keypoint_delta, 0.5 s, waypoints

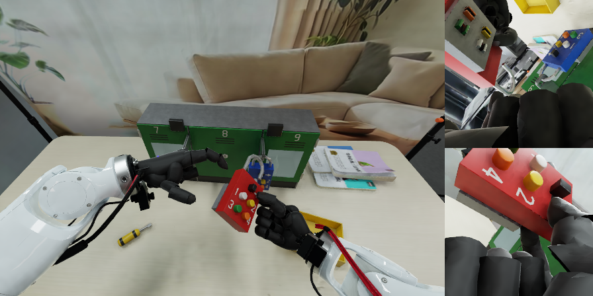R 61 362 223, -51 -68 53, 62 -72 -31, 22, tips -4 -136 189, -3 -165 188, -20 -127 109, -5 -129 101, 11 -124 92. L -34 339 227, 84 24 -49, 46 17 87, 93, tips -62 75 188, -55 183 194, -34 122 110, -15 126 104, -3 128 97. Camera 613, -1 70 71, 100 1 0

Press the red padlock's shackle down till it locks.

R519495508474528490439553505t500500500 L527461528464578517466580506t500500500i500500500
